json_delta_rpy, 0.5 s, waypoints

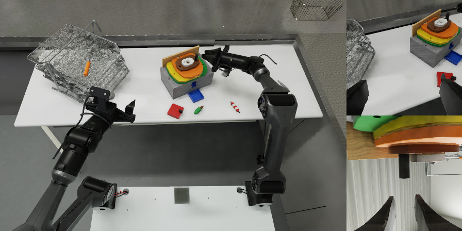R 554 -124 195, 49 85 -20, -86 50 1, 21. L 252 207 293, 84 -27 -46, -32 -95 -2, 84. Camera -141 47 895, 49 -2 -87, -3 -100 1

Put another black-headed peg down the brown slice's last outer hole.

{"right": {"position": {"x": -16.5, "y": -35.3, "z": -13.2}, "rotation": {"roll": -8.9, "pitch": 1.9, "yaw": 0.0}, "grip": 0.20}}
